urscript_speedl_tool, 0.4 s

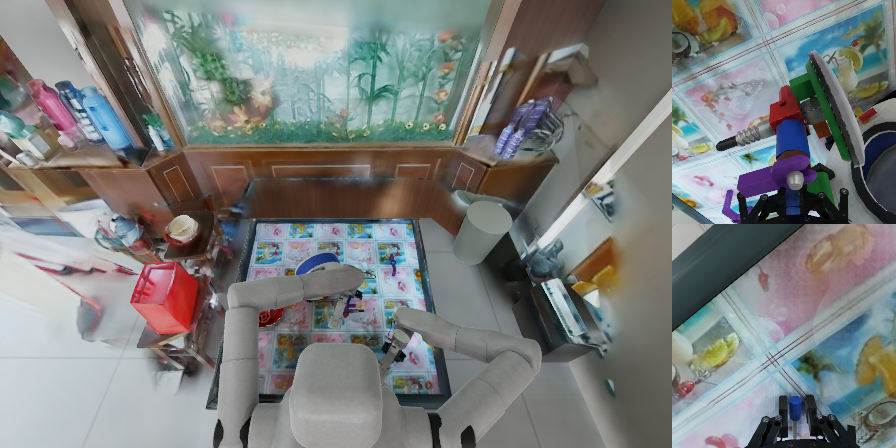R 218 1224 350, -7 99 -9, -81 0 58, 17. L 68 1100 548, 10 96 26, -93 0 36, 11. Camera 1237, 1 77 64, 100 -1 0

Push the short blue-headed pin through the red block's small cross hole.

speedl(in_tool([0.001, 0.000, 0.000, 0.00, 0.00, 0.01]), a=5) # right
rq_move(204) # right
speedl(in_tool([0.000, 0.000, 0.000, 0.00, 0.00, 0.00]), a=5) # left
rq_move(255) # left
